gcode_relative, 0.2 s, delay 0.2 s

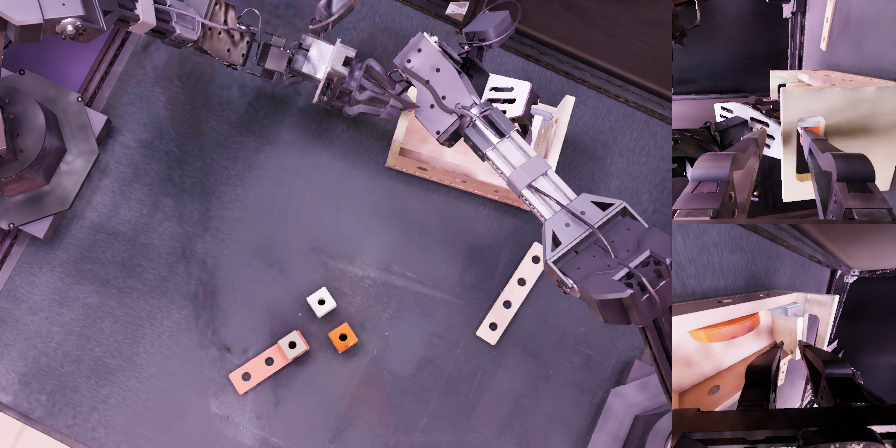R 277 -124 99, 9 -67 -74, 9 -73 67, 20. L 242 22 127, 14 -98 -14, -1 14 -99, 33. Camera -109 -52 1212, 16 8 -98, 43 -91 0

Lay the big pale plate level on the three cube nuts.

T1 G91 G1 X-1.6 Y0.3 Z4.6 A-1.5 B0.3 C0.1 S25.8
T2 G91 G1 X0.0 Y0.0 Z0.0 A0.0 B0.0 C0.0 S34.0
